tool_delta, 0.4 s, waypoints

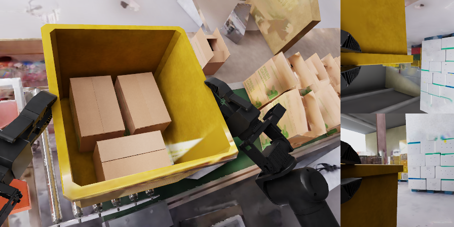R 278 466 366, -69 5 72, 3 100 -4, 22. L -69 468 247, 32 5 95, 0 -100 6, 23. Camera 935, 31 82 47, 94 -35 0

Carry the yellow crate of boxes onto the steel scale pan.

R499476502505499499478 L501525500495499501477
